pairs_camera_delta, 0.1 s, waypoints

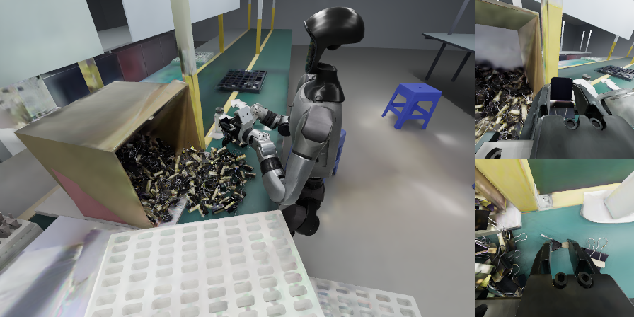R -59 -77 998, -59 47 66, 37 -57 73, 24. L -43 -131 798, -68 -47 57, 74 -44 51, 33. Camera 586, 0 -79 -61

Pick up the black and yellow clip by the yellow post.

R: position x=+0 y=+0 z=+0 rotation rx=-0.4 ry=+0.4 rz=+0.3 grip=+22 | L: position x=+0 y=+1 z=+0 rotation rx=+0.5 ry=+0.1 rz=-0.2 grip=-33
